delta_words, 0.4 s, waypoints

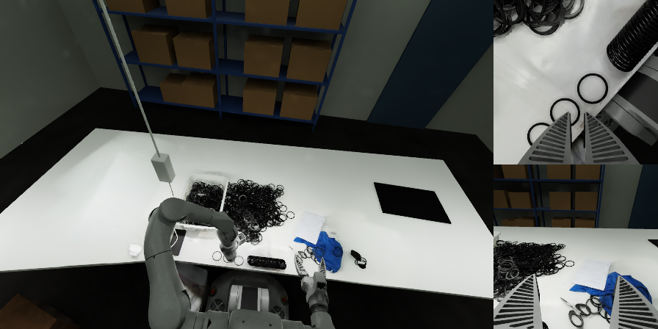R 338 1052 373, 11 37 92, 99 -1 -12, 119. L -55 1243 433, 0 100 0, 57 0 -82, 20. Camera 1280, 2 73 69, 100 -3 0

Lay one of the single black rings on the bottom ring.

L right 2 down 12 near 3 tipaway 0 open 1
